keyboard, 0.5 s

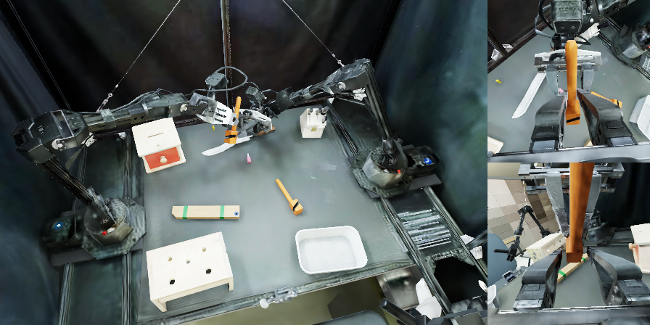R -38 718 679, -67 -18 -72, -74 28 61, 38. L -39 680 694, 61 67 42, 74 -29 -61, 14. Camera 905, -1 79 61, 100 1 0

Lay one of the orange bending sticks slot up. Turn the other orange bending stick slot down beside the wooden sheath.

R> a6 r2 s7 L> x14
